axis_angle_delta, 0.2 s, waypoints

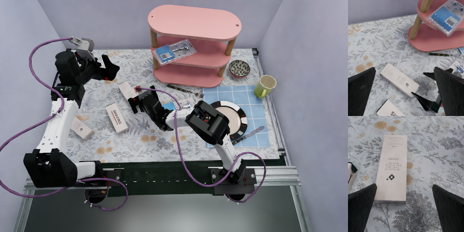R 379 131 71, 81 54 -22, 56 -83 3, 86. L 397 236 290, 87 -42 -26, -37 -90 21, 91. Camera -186 -13 970, 46 -3 -89, -2 -100 2

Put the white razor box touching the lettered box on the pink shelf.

right position: 0.4 2.9 0.0; rotation: 0.91 -0.36 -0.20 2.3; gripper: 8.6
left position: 0.0 0.0 0.0
